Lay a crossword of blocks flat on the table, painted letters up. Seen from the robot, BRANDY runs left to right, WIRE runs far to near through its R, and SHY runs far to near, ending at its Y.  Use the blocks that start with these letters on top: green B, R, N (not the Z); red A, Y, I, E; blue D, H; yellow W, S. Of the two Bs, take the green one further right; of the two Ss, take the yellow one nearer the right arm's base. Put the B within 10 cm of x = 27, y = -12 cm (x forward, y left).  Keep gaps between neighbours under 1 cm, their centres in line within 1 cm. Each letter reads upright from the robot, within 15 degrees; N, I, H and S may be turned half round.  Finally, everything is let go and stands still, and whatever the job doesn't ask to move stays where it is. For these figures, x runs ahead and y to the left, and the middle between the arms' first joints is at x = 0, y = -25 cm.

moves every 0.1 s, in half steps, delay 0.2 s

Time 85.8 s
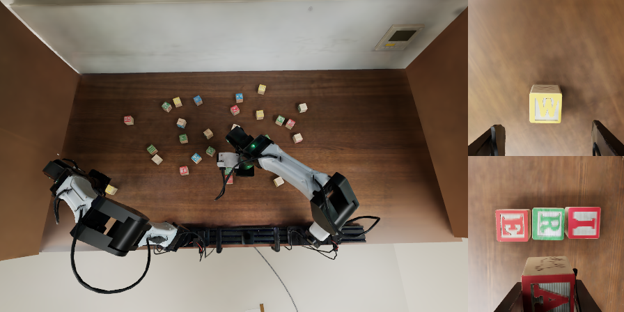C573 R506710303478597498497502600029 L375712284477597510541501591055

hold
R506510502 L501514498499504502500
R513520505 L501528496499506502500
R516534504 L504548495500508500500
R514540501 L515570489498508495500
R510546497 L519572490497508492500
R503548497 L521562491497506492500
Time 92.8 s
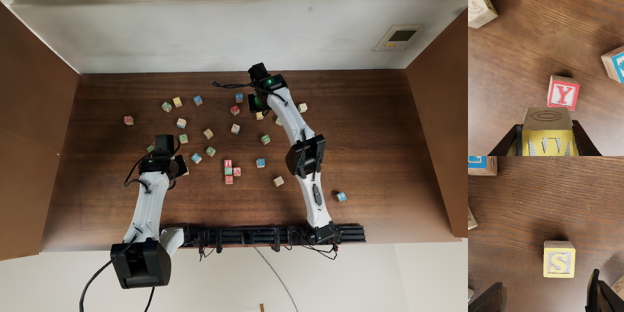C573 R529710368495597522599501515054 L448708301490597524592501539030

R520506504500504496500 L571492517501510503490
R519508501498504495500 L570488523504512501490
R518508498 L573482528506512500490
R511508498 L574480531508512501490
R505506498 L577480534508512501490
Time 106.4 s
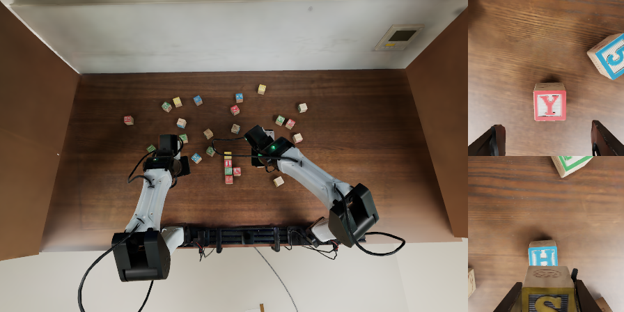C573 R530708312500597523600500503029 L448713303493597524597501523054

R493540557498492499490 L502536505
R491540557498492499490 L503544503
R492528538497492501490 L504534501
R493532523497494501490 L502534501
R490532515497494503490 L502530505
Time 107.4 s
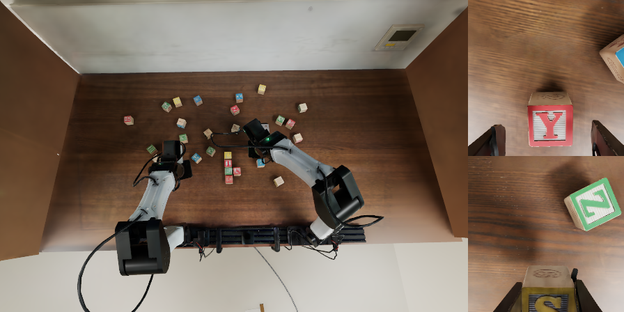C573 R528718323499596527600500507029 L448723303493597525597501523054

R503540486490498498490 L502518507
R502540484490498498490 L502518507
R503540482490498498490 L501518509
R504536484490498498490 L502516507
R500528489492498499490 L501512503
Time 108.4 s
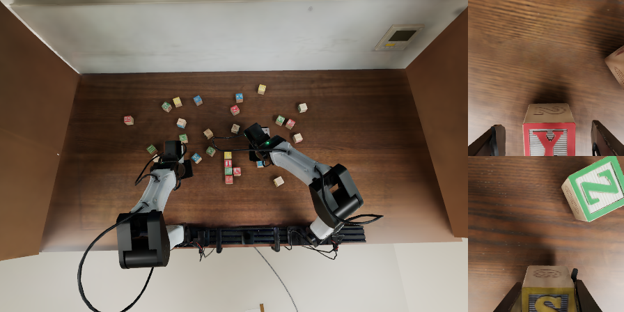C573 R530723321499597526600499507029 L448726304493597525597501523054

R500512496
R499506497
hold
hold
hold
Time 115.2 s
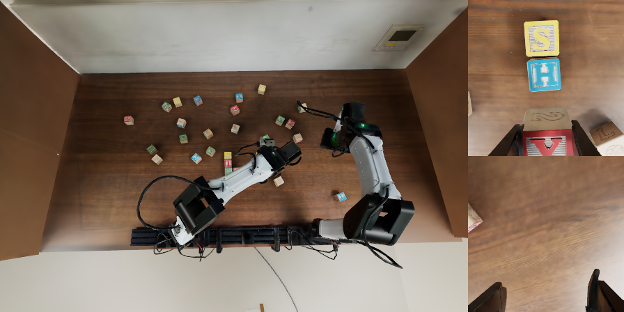C573 R593700322507597521596499471055 L531713304499596528600500503029

L485560488496502505490
L485548490496500505490
L485542494
L486538499
L484538498
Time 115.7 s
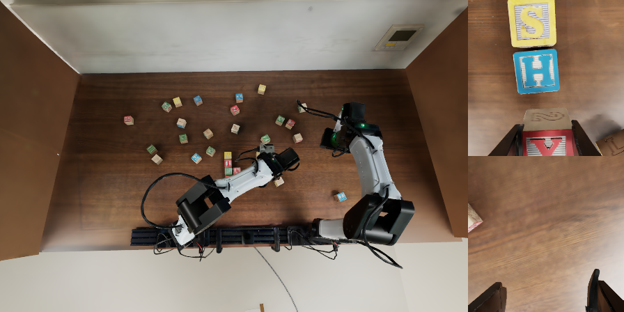C573 R593700322507597521596499471055 L531720302499596527600500503029

L482534497
L483530500
L484530502
L484528502
L481524503
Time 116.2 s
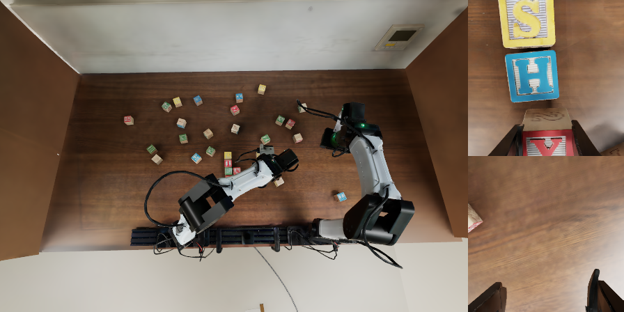C573 R593700322507597521596499471055 L531724302499596528600500503029

L482520508
L482518508
L485516505
L488512504
L489512502
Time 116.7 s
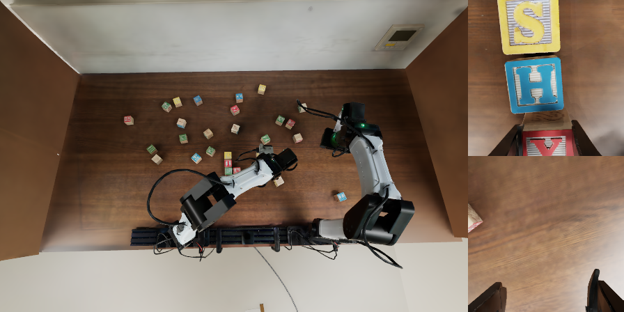C573 R593700322507597521596499471055 L530726303498596527600501503029

L489512502
L489512502
L487512499
L491510496
L495506496
L499504497
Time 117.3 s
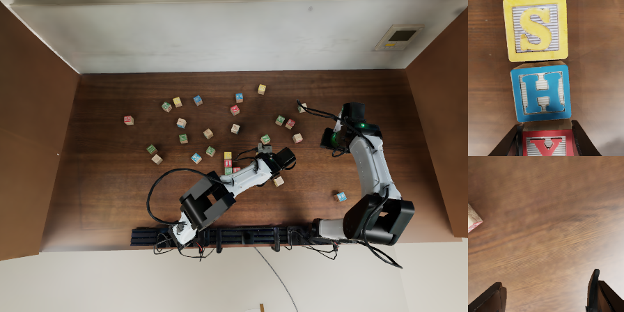C573 R593700322507597521596499471055 L529727304498596527600501503029

hold
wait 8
L499502497499500502526
L499500497499500502526
L501500498500500500522
L504494501
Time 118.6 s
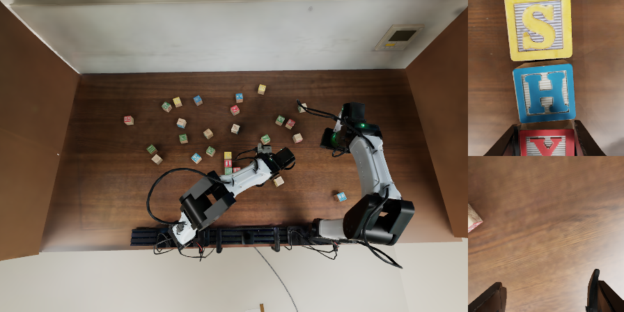C573 R593700322507597521596499471055 L529728304497597526600502502054

L504494501
L504494501
L512478509503500497500
L518462515504498495500
L519434516505500493500
L521410517507500494500
L508416523511506494500
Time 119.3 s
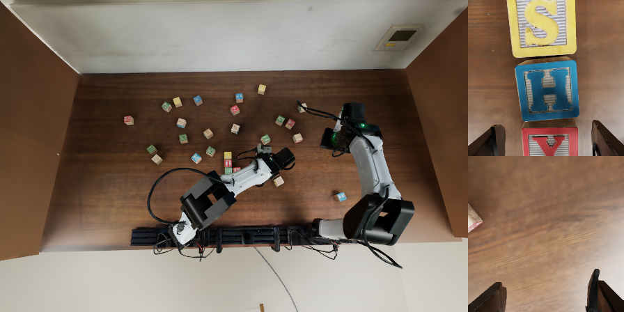C573 R593700322507597521596499471055 L529727304497597525600503502055

L502422533517512489500
L479430548519518490500
L460438557520522493500
L444450560520526497500
L441458558519528501500
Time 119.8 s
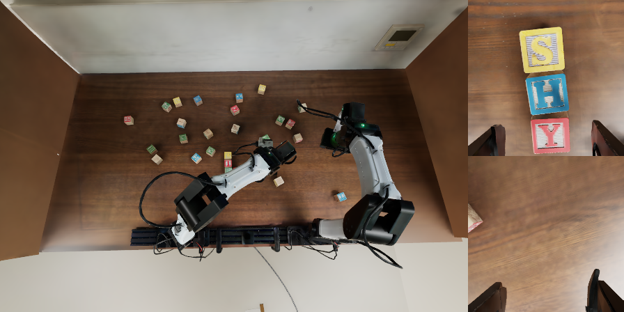C573 R593700322507597521596499471055 L528718308500596529600500498055

L439464556517530500500
L442468555518530498500
L443470553516532498500
L446472550516534498500
L448474551516534498500
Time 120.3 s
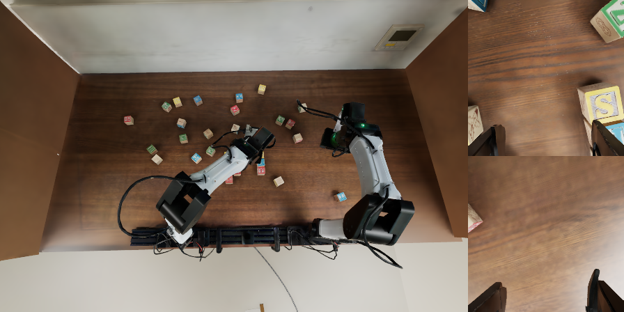C573 R593700322507597521596499471055 L514715321505593538599500486055

L451474549516534498500
L451474548515534495500
L451472548515534495500
L453472548516534493500
L455470549517536494500
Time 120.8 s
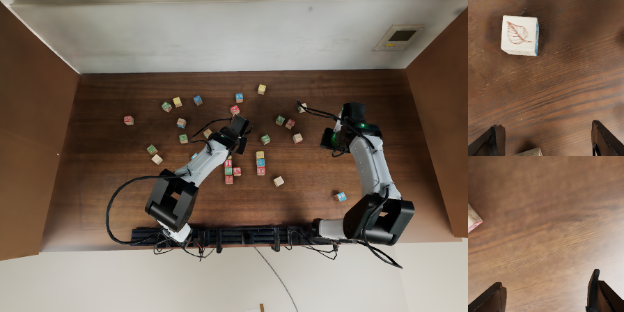C573 R593700322507597521596499471055 L501715333512590543596500472055

L458472548517536494500
L458476548516536493500
L458482548516536493500
L460484553514536492500
L462486558514536491500
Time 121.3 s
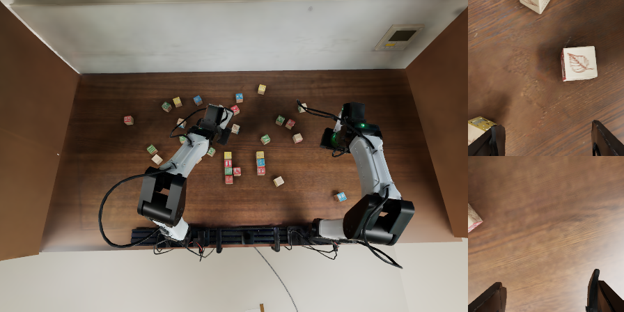C573 R593700322507597521596499471055 L488714343522585547591500458055

L464478565517536489500
L466474566520536488500
L465472568520536488500
L466474566520536488500
L463474563518534488500
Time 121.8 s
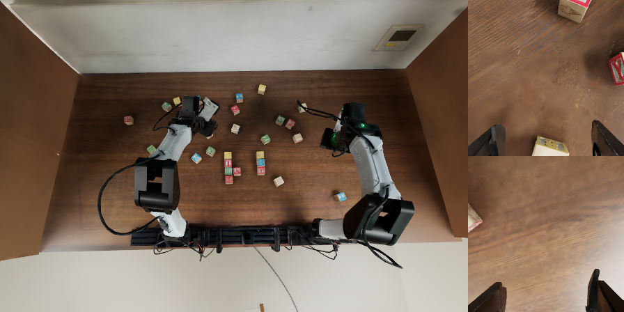C573 R593700322507597521596499471055 L476715354533582547584498445055

L463476561518534488500
L461474562518534488500
L461474562518534488500
L461474562520534486500
L464474559520534486500
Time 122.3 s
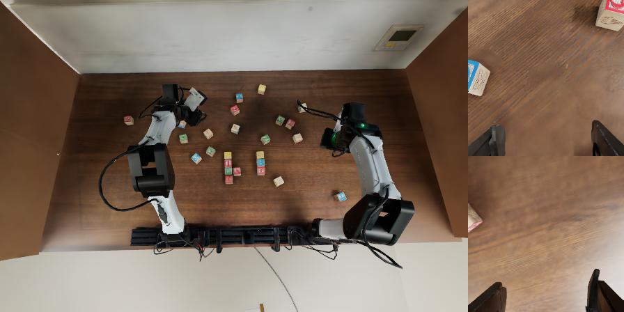C573 R593700322507597521596499471055 L463715367546577545574496432055

L471474553518530488500
L478474545518526488500
L492474531516520491500
L496476526516518491500
L495476524514516492500
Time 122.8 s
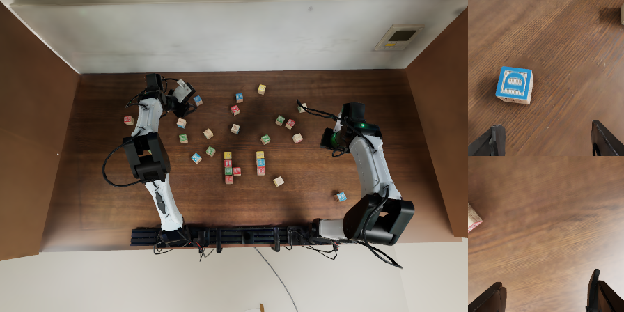C573 R593700322507597521596499471055 L454715375555572542565495424055

L492478525512514492500
L489482522509512493500
L492482520509512493500
L492482520509512493500
L494482521511510494500
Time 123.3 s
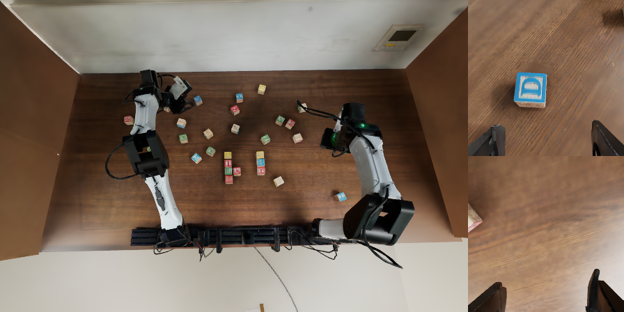C573 R593700322507597521596499471055 L451714379559570540559495420055

L495482519511510494500
L497482512509508493500
L501482509509506493500
L504484506507504494500
L506484507507504494500
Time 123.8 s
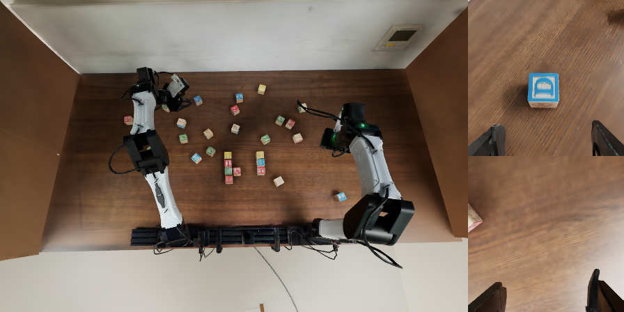C573 R593700322507597521596499471055 L450714381561568539557496418055

L506484507506504496500
L504484506506504496500
L504486506506504496500
L503492503
hold
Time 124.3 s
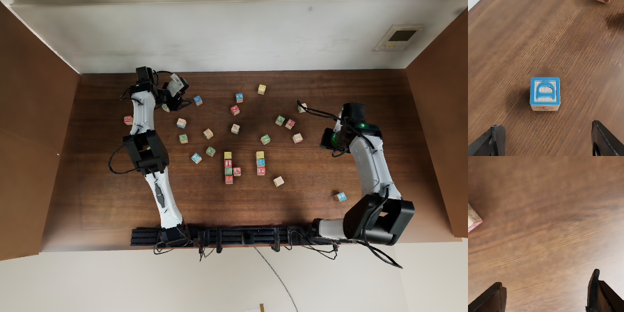C573 R593700322507597521596499471055 L450712382563566540556498417055

hold
hold
hold
hold
hold
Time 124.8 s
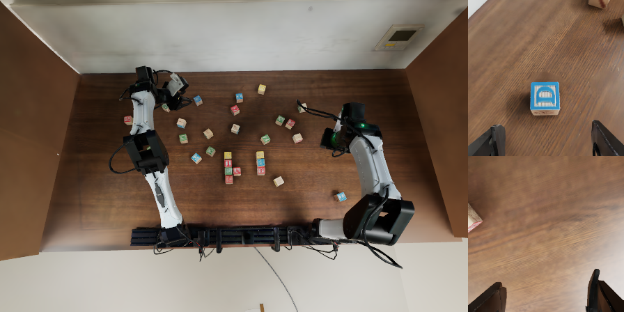C573 R593700322507597521596499471055 L450712382564565540555498416055

hold
L523516511498502499505
L543528521498502499505
L542528519
L547534516
L542532519499502502500
L534534518
L523530511
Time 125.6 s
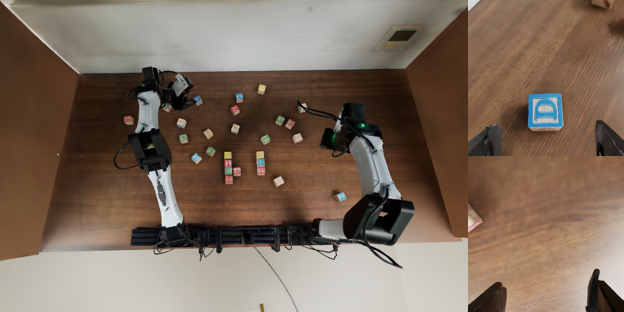C573 R593700322507597521596499471055 L456717385565565539553498415059

L514528508
L508522507
L507524505
L508530501
L510538497493498502500
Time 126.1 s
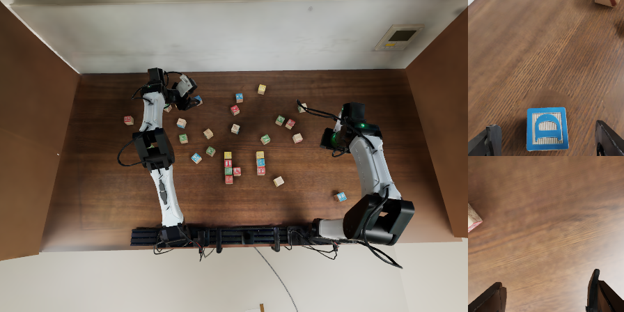C573 R593700322507597521596499471055 L457721387566564540553499415059

L510542497493498502500
L510534497493498502500
L509530499495498502500
L508530501495498502500
L510526502
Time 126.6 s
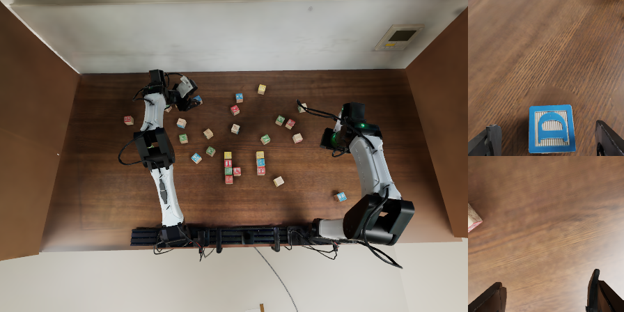C573 R593700322507597521596499471055 L457724388566564540553499415059

L510520502
L509510504
L509504504
L509502504
L509504504
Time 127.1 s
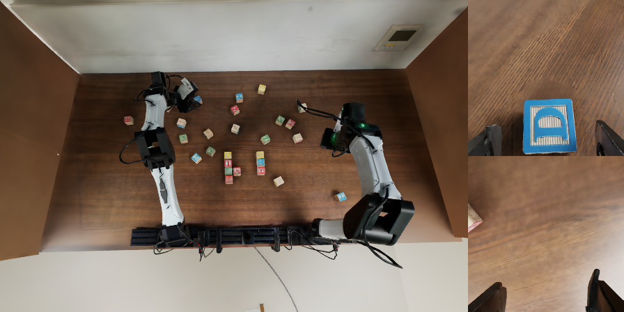C573 R593700322507597521596499471055 L457727387566565538553497415059

L507504503
L504502500
L500502500
hold
hold
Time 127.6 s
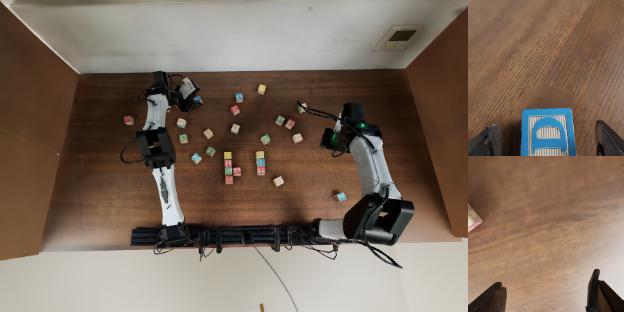C573 R593700322507597521596499471055 L459727388565565539553497415059

hold
L499500497500500500460
L499500497500500500460
L499500497498500499462
L499500497498500499472
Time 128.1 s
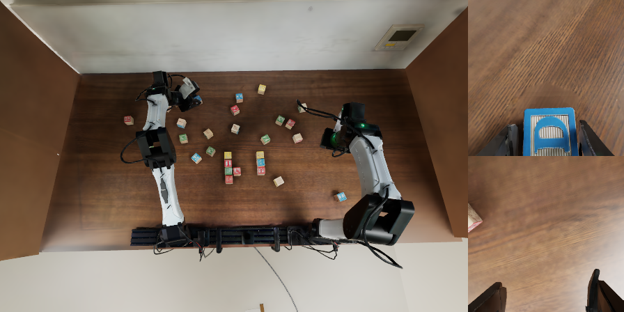C573 R593700322507597521596499471055 L459727388565565539553498415029

L499500497498500499472
L499500497498500499472
L499484504
L501468509500500500490
L500440517506500500490
L500424517508500501490
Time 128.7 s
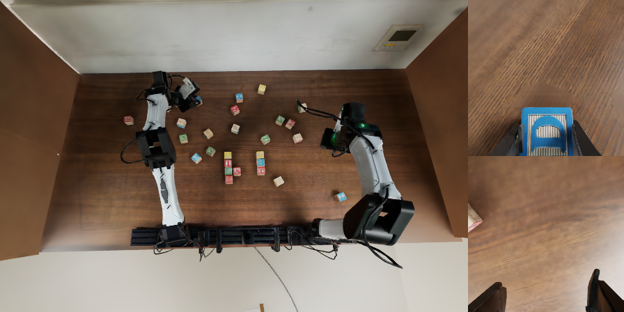C573 R593700322507597521596499471055 L459726387565566537553495416029

L504418506506500500490
L511418500506502500490
L522424483504504500490
L530408479511508500490
L540400464513510501490
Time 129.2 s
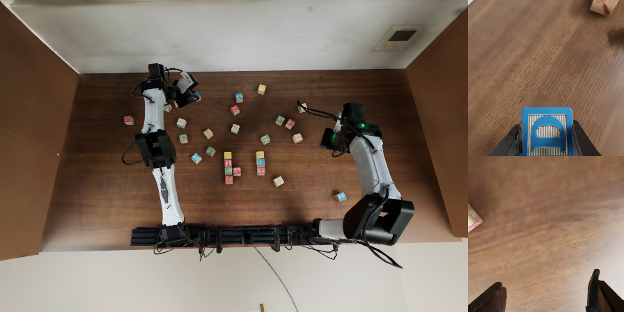C573 R593700322507597521596499471055 L459717386565567536553493416029

L548390454514512501490
L553406446514514501490
L555430442517516500490
L555454438514516501490
L554464433511516500490
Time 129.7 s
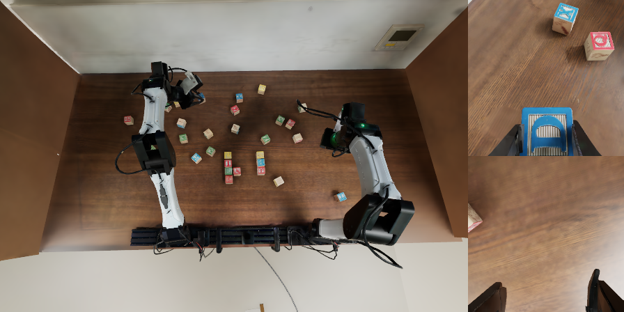C573 R593700322507597521596499471055 L467706376567567532549493413029

L556462434511516500490
L557458436513518499490
L557458436515518500490
L555460436515516500490
L556464434513516499490
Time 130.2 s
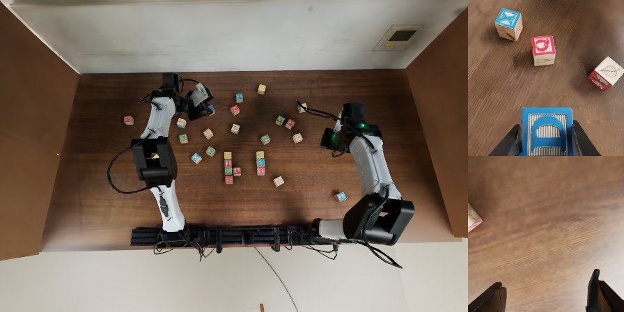C573 R593700322507597521596499471055 L478706361569568525541492409029

L555466436513516499490
L553470435511516498490
L553474435511516498490
L553478435511516498490
L553478435511516498490
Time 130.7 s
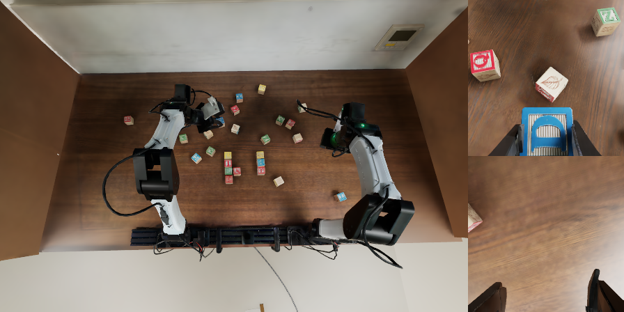C573 R593700322507597521596499471055 L487706348571567519533492406029

L553480435511514498490
L553482437510514497490
L553486435510512497490
L551488436508512497490
L550492434505512498490
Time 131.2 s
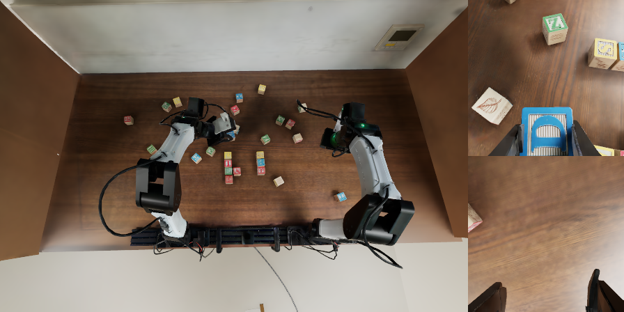C573 R593700322507597521596499471055 L498707334573567513523495403029

L551492436505510498490
L551494436507510498490
L552494434505510498490
L547494439505508498490
L539494449505508498490
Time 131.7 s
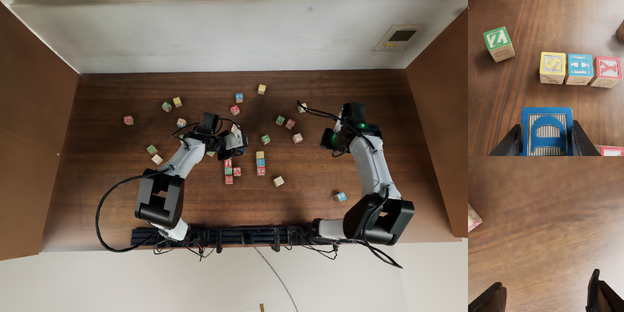C573 R593700322507597521596499471055 L509710319574567507513495401029

L531492459503506497490
L520488478
L518486481
L519484484507502498490
L520484482505502498490
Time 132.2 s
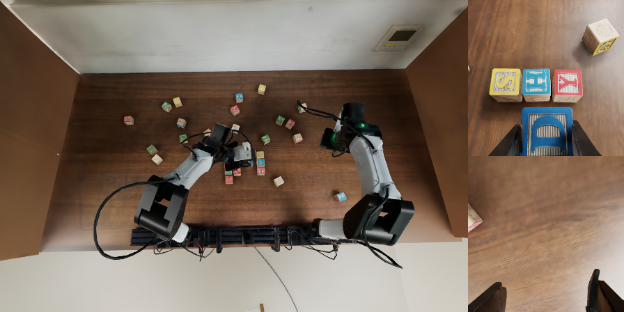C573 R593700322507597521596499471055 L515712309575567502508495400029

L517484485506502496490
L513486488506502496490
L513486488506502496490
L515484489508502497490
L516484487508502497490
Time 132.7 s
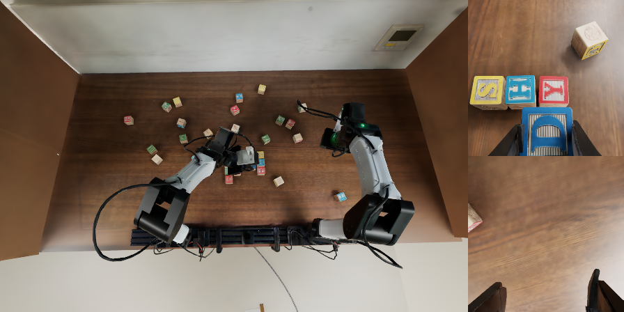C573 R593700322507597521596499471055 L518713305574567501506494400029

L512482492508502497490
L507482498506500496490
L505482504506500496490
L505480504506500496490
L505480504508500497490
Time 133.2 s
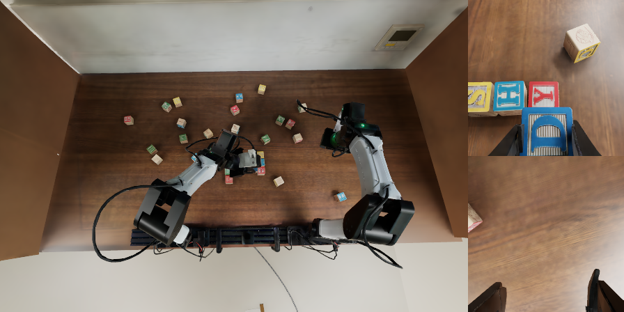C573 R593700322507597521596499471055 L519714303574567500505495400029

L505480504508500497490
L506484502506500496490
L504490500
L501498498
hold
hold
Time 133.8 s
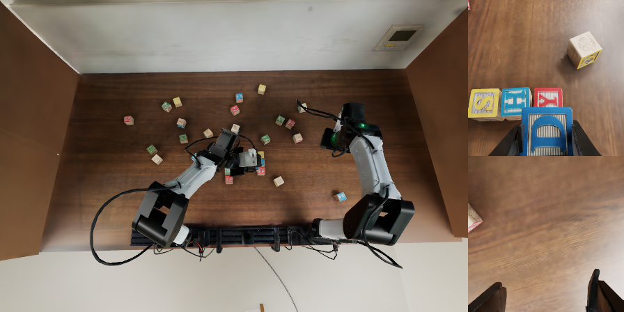C573 R593700322507597521596499471055 L520711304575566502505498400029

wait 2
L489522502
L480542503
L478542500
L486550499
L492552499
L493550495495504502490
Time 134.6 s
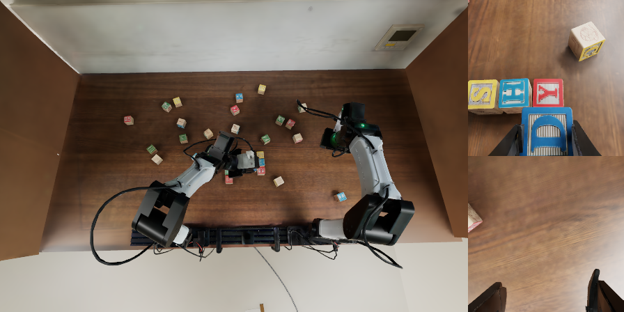C573 R593700322507597521596499471055 L518715304576565504506500400029

L496546494493504502490
L500540496496504500490
L500540494495504502490
L499536491493504502490
L502532494495502502490
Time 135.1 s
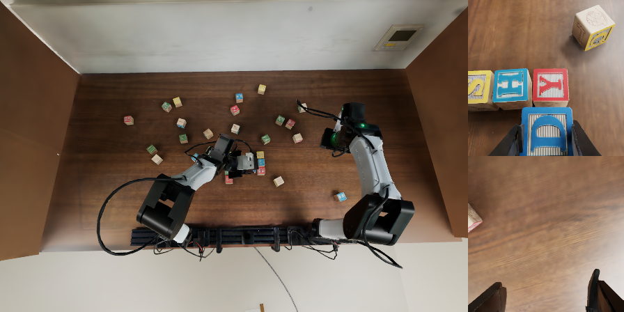C573 R593700322507597521596499471055 L518720304576565504505500400029

L506532496
L504532495493502502490
L506530491492502503490
L509526493492502503490
L509522495493502502490
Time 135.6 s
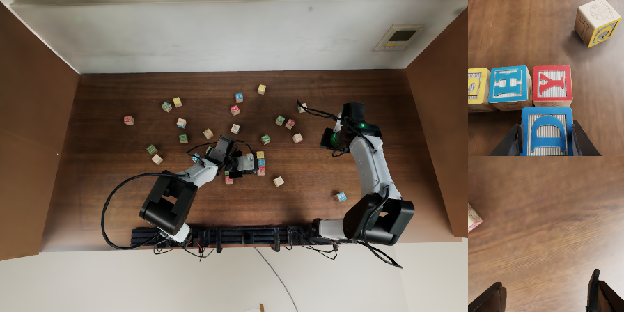C573 R593700322507597521596499471055 L519723304576565504505500400029

L503522497493500502490
L500518500
L501518498
L501518498495500502490
L501518498495500502490
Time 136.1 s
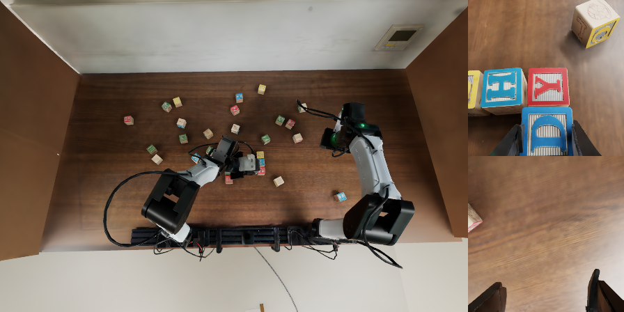C573 R593700322507597521596500471055 L520724304576565503504500400029

L501514498
L500506500
hold
hold
hold
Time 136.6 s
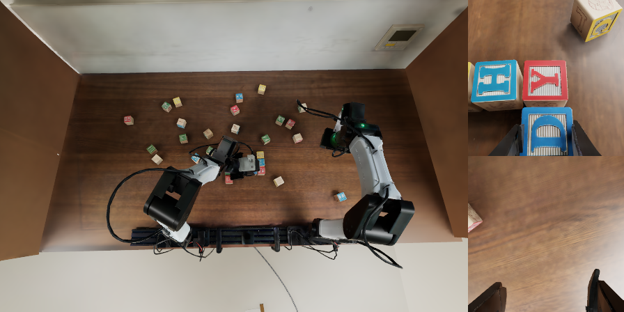C573 R593700322507597521596500471055 L520726303575566501504497400029

L502498501500500500526
L501498503500500500526
L501498503500500500522
hold
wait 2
L505482510503500497500
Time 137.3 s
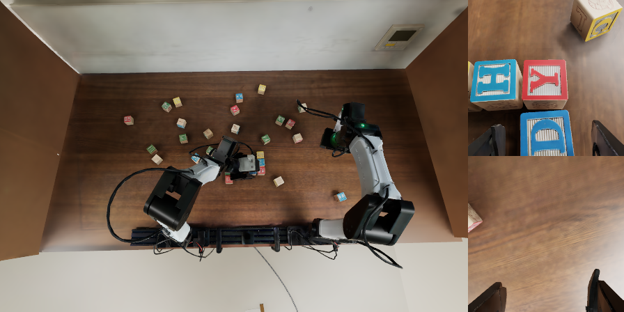C573 R593700322507597521596500471055 L520726303575566501504497400055

L508468518507500494500
L507442516504500495500
L503420508
L492422514507498498509
L482432523512496503509
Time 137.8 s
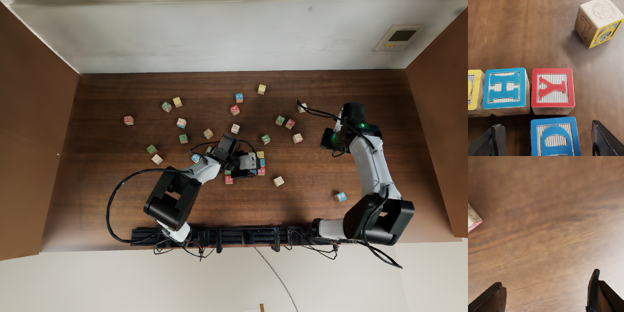C573 R593700322507597521596500471055 L521723304575567500504496400055

L459456529508494507500
L437470535508494514500
L425472548513492516500
L424468552518496515500
L422472551518496515500
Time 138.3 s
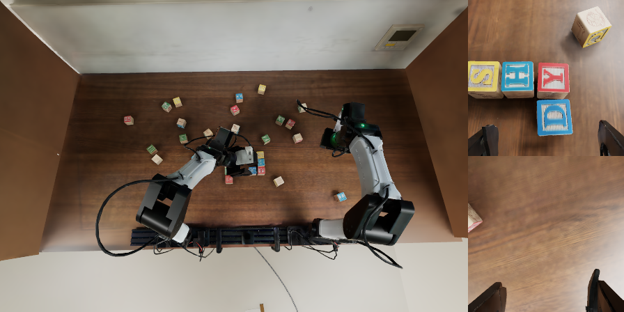C573 R593700322507597521596500471055 L513716307570571499508491401063

L418476550518498515500
L417484547517498517500
L419488543514500518500
L417494543512500520500
L417500543509500521500
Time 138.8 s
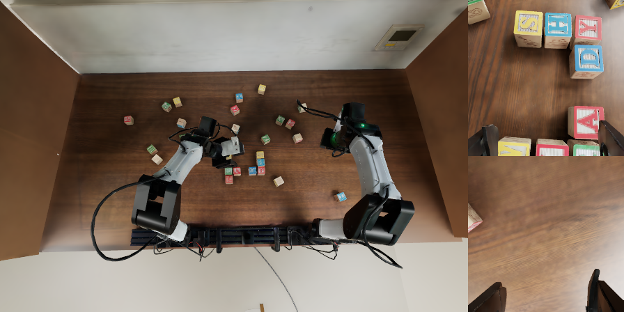C573 R593700322507597521596500471055 L498712315563577504514494401063

L414508539506498522500
L414508539504498523500
L413506537504498523500
L412506538504498523500
L411506536502498522500
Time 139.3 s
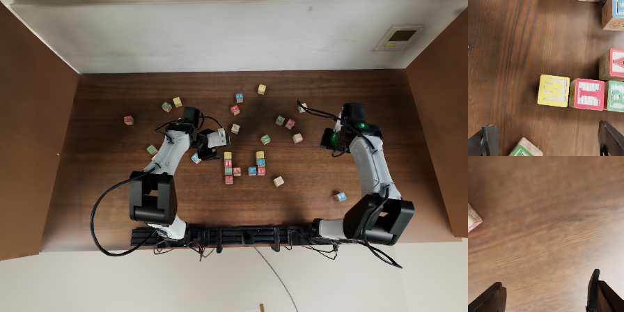C573 R593700322507597521596500471055 L484711322555583506517496402063

L411506536502498522500
L410506533501498524500
L410506533499500523500
L410506533499500523500
L408508533499498523500
